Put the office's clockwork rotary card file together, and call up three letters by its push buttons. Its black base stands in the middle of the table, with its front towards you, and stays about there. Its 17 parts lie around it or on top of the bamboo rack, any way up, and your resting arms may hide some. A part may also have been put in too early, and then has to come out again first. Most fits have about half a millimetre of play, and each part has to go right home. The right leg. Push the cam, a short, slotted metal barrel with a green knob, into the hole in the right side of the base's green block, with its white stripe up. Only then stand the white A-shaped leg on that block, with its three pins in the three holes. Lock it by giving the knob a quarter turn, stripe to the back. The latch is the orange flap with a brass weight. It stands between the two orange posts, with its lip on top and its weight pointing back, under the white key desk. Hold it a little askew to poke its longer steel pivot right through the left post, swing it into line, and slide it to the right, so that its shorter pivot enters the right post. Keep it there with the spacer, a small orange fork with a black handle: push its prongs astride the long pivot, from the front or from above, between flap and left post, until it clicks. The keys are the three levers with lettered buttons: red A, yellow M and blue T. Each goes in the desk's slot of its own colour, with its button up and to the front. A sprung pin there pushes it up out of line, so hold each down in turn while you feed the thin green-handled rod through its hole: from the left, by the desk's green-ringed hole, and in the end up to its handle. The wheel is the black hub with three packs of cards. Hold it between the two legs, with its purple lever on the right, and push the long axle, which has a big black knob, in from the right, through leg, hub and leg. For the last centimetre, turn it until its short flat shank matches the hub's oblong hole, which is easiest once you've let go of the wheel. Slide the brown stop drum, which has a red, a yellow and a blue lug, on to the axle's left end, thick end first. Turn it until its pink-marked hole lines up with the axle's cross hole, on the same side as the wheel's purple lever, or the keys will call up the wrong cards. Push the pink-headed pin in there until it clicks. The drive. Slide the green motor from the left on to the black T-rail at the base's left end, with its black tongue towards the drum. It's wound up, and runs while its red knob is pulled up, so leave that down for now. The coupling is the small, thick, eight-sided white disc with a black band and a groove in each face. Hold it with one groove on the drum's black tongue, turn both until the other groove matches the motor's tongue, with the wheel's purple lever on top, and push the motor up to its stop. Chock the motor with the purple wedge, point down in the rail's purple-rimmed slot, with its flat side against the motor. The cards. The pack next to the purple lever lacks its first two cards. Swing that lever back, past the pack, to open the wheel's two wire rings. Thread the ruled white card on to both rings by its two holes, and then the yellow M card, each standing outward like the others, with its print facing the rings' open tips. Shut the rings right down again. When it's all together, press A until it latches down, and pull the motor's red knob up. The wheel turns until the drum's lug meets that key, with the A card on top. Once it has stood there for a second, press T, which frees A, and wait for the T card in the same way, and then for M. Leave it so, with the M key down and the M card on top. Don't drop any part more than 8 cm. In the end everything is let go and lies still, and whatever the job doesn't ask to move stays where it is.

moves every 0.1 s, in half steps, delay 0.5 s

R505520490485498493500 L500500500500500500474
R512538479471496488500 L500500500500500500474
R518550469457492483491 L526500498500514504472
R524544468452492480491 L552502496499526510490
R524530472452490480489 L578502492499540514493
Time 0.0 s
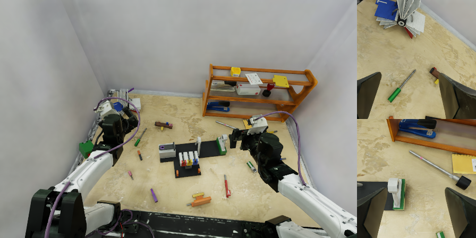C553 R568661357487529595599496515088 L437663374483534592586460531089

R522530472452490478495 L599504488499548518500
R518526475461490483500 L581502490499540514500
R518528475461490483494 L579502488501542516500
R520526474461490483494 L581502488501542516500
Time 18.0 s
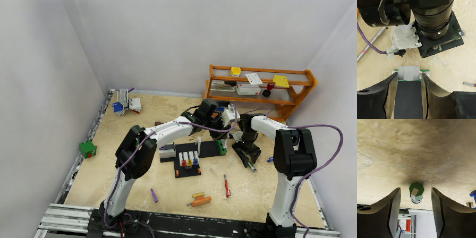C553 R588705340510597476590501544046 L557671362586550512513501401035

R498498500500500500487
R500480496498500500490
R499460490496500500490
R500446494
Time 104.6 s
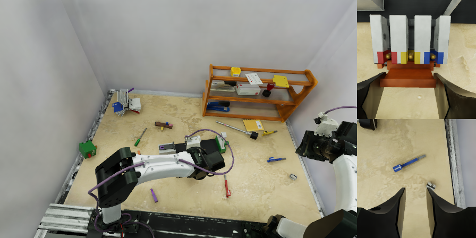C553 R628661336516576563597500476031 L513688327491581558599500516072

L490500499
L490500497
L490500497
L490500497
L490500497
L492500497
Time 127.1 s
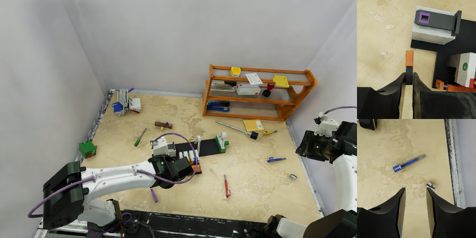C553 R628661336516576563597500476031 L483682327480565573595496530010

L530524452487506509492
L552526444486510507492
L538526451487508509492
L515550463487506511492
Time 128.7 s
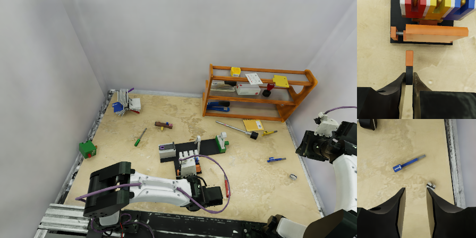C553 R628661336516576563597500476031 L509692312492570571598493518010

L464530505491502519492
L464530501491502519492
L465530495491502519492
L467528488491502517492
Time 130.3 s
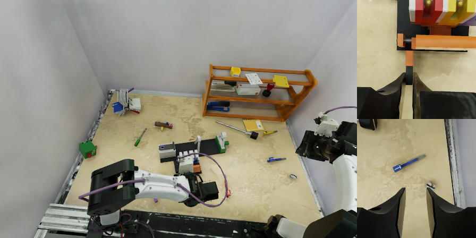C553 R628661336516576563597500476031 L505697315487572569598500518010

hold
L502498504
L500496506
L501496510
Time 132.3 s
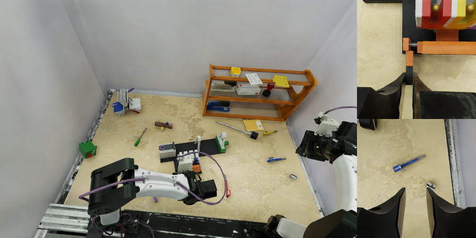C553 R628661336516576563597500476031 L503697316485572568598504517010

L505490508504498496492
L505490508
L505492508
L503492508
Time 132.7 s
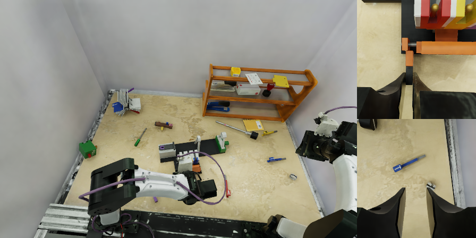C553 R628661336516576563597500476031 L503697316486572568598503517010

L503492508
L503492508
L500494506
L498500494
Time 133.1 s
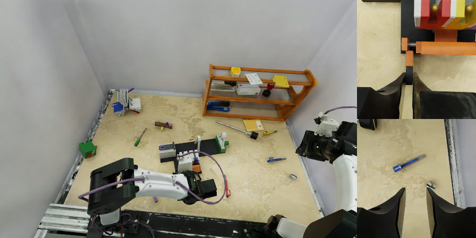C553 R628661336516576563597500476031 L504697316486572567598503517010

L499504486496504504492
L499504486496504504492
L498504494496504504492
L498502500496504504492
L498502504498504502492
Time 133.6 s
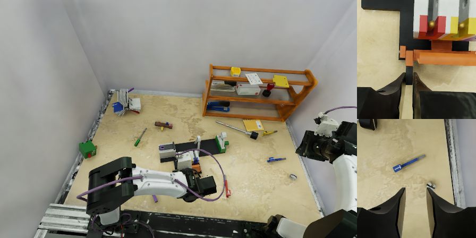C553 R628661336516576563597500476031 L504696319487571570598499520010

L497502508
L499502512
L497500516
L498500520
L496498522
L497498516
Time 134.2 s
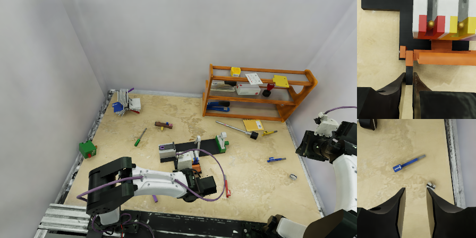C553 R628661336516576563597500476031 L504696319487571570598500518010

L499498508
L498498504
L498498504
L498498504
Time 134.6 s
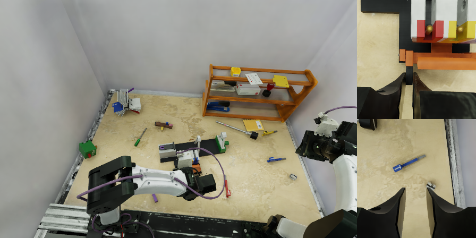C553 R628661336516576563597500476031 L504696320487571569598501518010

L498498504
L498498504
L498498504
L500498504
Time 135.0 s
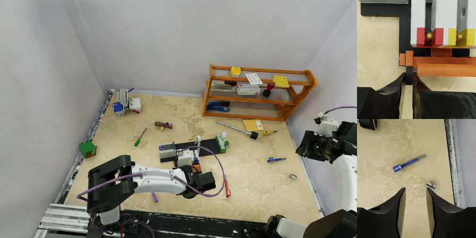C553 R628661336516576563597500476031 L503696321487571569598501518010

L500498504
L500498504
L500498504
hold
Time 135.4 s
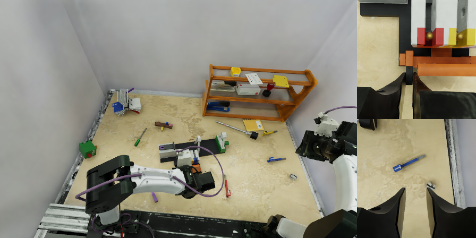C553 R628661336516576563597500476031 L503696321488571569599500517010

L500498504500498500524
L500498504500498500524
L500498504500498500521
L505504492
L506504494
L506504494
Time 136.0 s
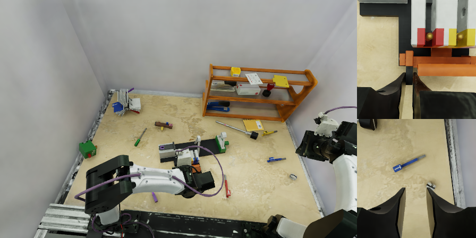C553 R628661336516576563597500476031 L503696322488571569599500517010

L506504494
L502492480
L497482466496498502500
L499472458496498502500
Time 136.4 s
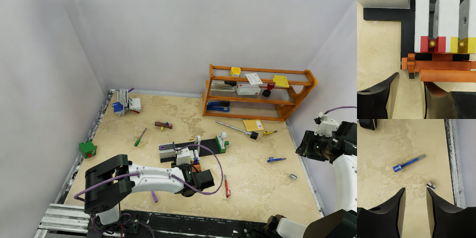C553 R628661336516576563597500476031 L503695323487571570598501518032

L502466450496502502500
L493478460
L484490473496500506500
L477502484496498506500
L479506486497498508500
L483506487496500506500
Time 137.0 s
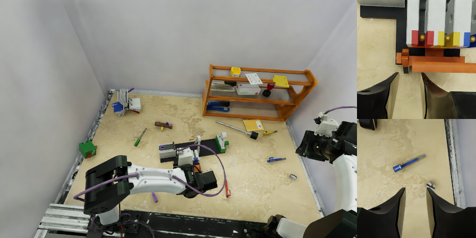C553 R628661336516576563597500476031 L506692321489570570598497518032

L483506487494500506500
L487506487496500506500
L489506489
L493506490
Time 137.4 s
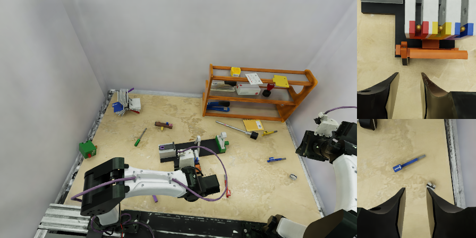C553 R628661336516576563597500476031 L507689318490570571598496518032

L496506494
L496504498
L498504498
L498504498
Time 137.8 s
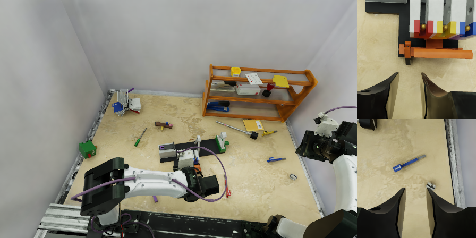C553 R628661336516576563597500476031 L505689317488570570598499518032

L498504498
L498504498
L498504498
L498504498
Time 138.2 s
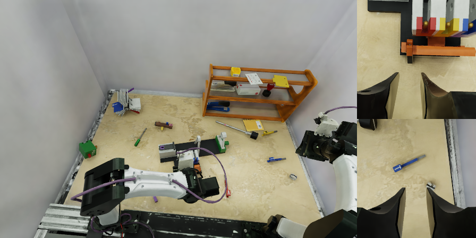C553 R628661336516576563597500476031 L505689317487570570598499518032

L500504498
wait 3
R477510486 L479482508498502502500
R456520471 L455464515496504504500
R437530457500502502500 L436446523497506508500
R447520466 L447450520499506508500
R450516470500504500504 L447452520499508510500
R449524468 L443458518497510512500
R435536459 L430450525495508512500
R451528464 L444454522497506508500
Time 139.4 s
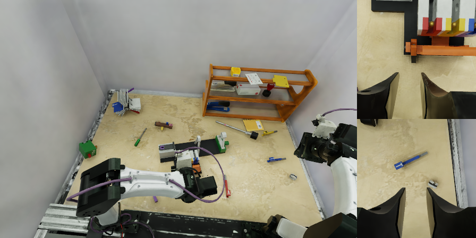C553 R625663334515576563597500476031 L502687317488571569598500518032

R455524463500508500500 L446452522497508508500
R453530461498508500500 L445454520497510510500
R438542453494508500500 L438448525495508510500
R453532461496506500500 L451456520496506506500
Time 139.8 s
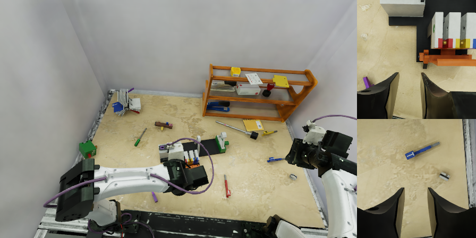C553 R614666328514576563598500478034 L492678321488572569599500517032

R459530461496510500505 L455450519498508506500
R461536459496514500505 L460444523498510504500
R446544452494514500500 L452432532498510502500
R461536459494512500500 L464440529500508500500
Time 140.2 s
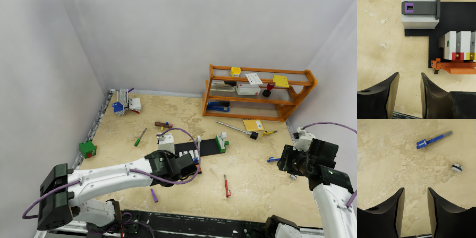C553 R606669324514575565598500479034 L485671324488572568599501516032

R465532461496516500500 L466440529502512500505
R467534460498518500500 L466442531502516500505
R448540456498514498500 L457434537502518500500
R465532463498512498500 L469440535504514498500
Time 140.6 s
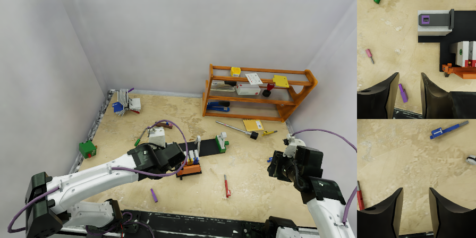C553 R595673319512574566598500482038 L475664327487573567599503516032

R471530466498516498500 L473438536508520495500
R471530468500518498500 L471442542510522497500
R451538462500512498500 L462438553514524495500
R465534469500512498500 L476438550515520493500
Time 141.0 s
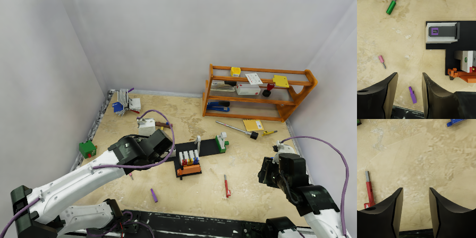C553 R587675315510574566598502483038 L468658330488573567599503515036

R474534472500516496500 L480436554521526492500
R476532474502516496500 L477438560526530494500
R455534467504508494500 L463434571528530494500
R468530472504508494500 L471438564528526494500
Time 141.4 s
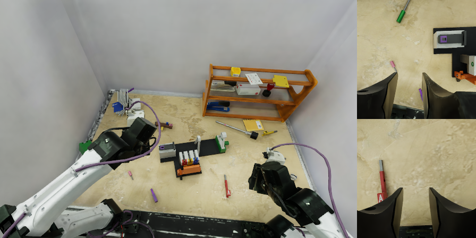C553 R574678309504574567599505488038 L458651335490574567599502512037

R474532474503508490500 L473442566530530496500
R474530474505506488500 L469442571534534497500
R463530467505498486500 L456438578538534497500
R474520478507498487500 L467444567536528499500
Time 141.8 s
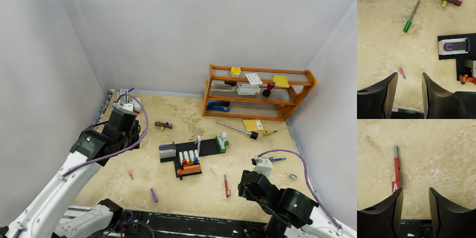C553 R566682305502575566599507490038 L451646339495572570600499508037

R494504496510506493500 L473450568536534501500
R505488514512510499500 L469456571536538503500
R507480517512508501500 L450460578538538503500
R507482517512506499500 L459466569532530504500
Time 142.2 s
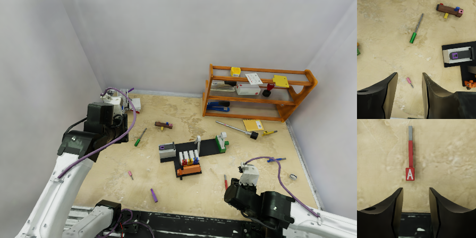C553 R557688299501577563600503495038 L442643344500567574600497503037

R507482515512506499500 L465472571535536505500
R507484514510504497500 L463472573539538507500
R507488510506504498500 L444474579543538507500
R506494506 L449474570539532507500
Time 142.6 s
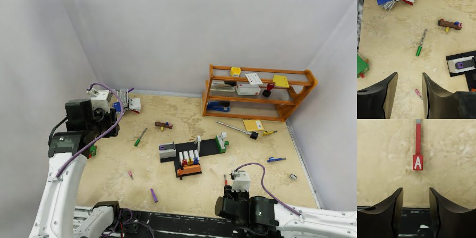C553 R554692295503579562600498497038 L433639350506559581600495496037

R506500500 L457488569541534509500
R504502500 L461500565543536511500
L455512566543534513500
L462532555539526511500
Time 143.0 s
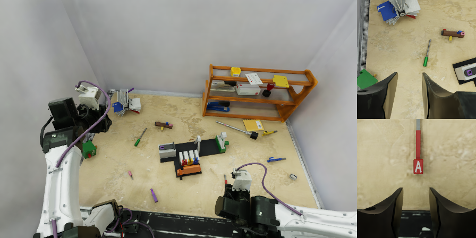C553 R554690296504576565600500495038 L425639356514551585599495487037

L485542545535522511500
L502550532531518512500
L514546525529514512500
L521546518525510512500
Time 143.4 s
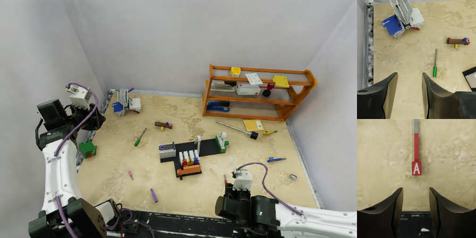C553 R554689297505575566600499494038 L416642363522541588597496478037

L531546512523508510500
L527524514521508508500
L527518514521504510500
L529516512523500510500
